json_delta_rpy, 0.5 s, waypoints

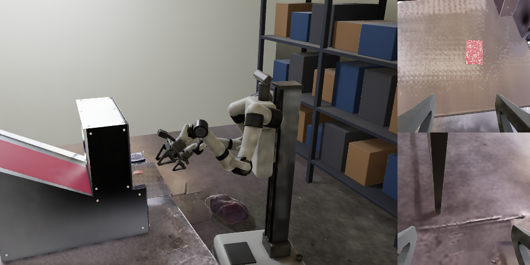R 481 -272 -97, 75 -11 -65, 3 -98 20, 89. L 603 294 193, 80 4 -60, 5 -100 0, 55. Base. Camera 708 1851 891, -17 -92 -34, -98 18 0

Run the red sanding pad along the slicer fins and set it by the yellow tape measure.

{"right": {"position": {"x": 0.1, "y": 0.0, "z": 0.1}}, "left": {"position": {"x": 0.0, "y": -0.1, "z": 0.0}, "grip": 0.63}, "base": {"forward": 24.6, "left": 4.5, "turn_left": -1.1}}
